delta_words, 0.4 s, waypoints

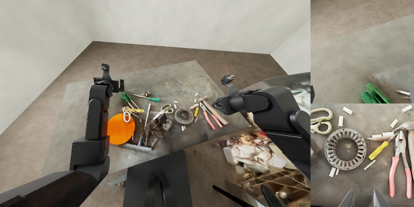R 281 353 196, -15 91 39, 94 0 34, 20. L -250 386 376, -10 50 86, 99 16 2, 99. Base. Camera 604, 0 87 50, 100 0 0

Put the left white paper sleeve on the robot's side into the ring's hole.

R right 0 tipaway 0 open 1 L right 0 tipaway 0 close 1 B520501503
